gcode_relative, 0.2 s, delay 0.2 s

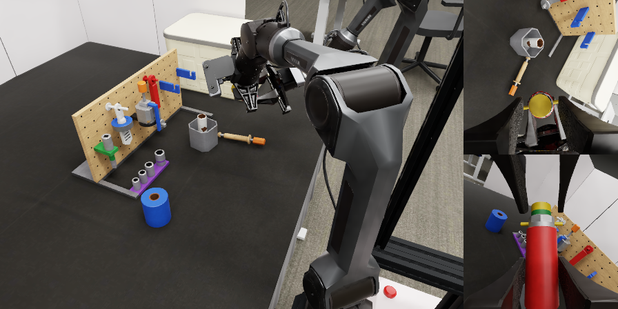R 297 -112 202, 70 70 -15, 64 -51 58, 38. L 306 -46 251, 40 -51 -76, 48 -59 65, 42. Camera 50 620 639, 29 -71 -64, -93 -38 1

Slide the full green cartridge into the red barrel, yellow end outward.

T1 G91 G1 X0.0 Y0.0 Z0.0 A0.0 B0.0 C0.0 S0.0
T2 G91 G1 X-6.9 Y9.6 Z14.3 A0.0 B0.0 C0.0 S41.9
